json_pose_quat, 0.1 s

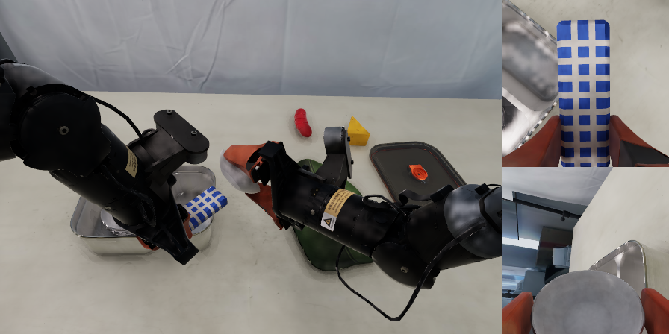R 318 -4 151, 62 76 -20, 9 -32 -94, 77. L 238 85 137, 24 -24 -94, -74 -67 -1, 33. Camera -7 -6 485, 71 -1 -70, 1 -100 2
{"right": {"position": [0.318, -0.004, 0.151], "rotation": [0.561, -0.757, 0.160, -0.294], "gripper": 0.077}, "left": {"position": [0.238, 0.085, 0.137], "rotation": [0.064, 0.899, -0.402, 0.161], "gripper": 0.033}}

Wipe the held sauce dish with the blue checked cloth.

{"right": {"position": [0.319, -0.006, 0.151], "rotation": [0.493, -0.774, 0.021, -0.397], "gripper": 0.065}, "left": {"position": [0.232, 0.105, 0.148], "rotation": [0.065, 0.899, -0.402, 0.160], "gripper": 0.020}}
